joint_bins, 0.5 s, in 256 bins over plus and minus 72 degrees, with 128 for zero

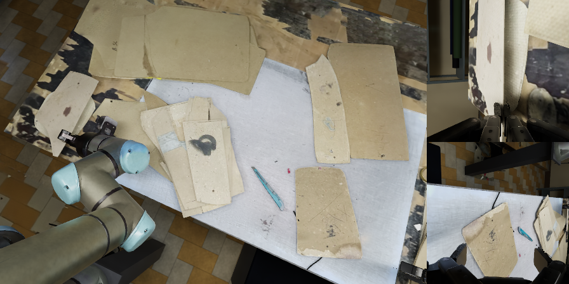R joints 38 -85 117 -83 -62 -60, 386 -377 135, 3 74 -67, 3 67 74, 87. L joints 69 -77 142 -120 -38 139, 350 544 33, -5 86 -50, 3 -50 -86, 5. Camera 326 61 767, 25 11 -96, 40 -92 0

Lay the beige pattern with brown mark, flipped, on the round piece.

128 128 128 128 128 128 254 130 118 128 125 120 140 95
